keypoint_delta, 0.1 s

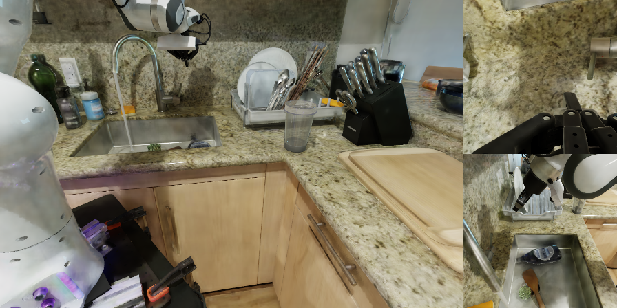R -192 117 1054, 2 81 59, -100 -2 6, 0. Camera 531, 0 47 88, 100 0 0

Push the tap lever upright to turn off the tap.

R488503509501498502501499502
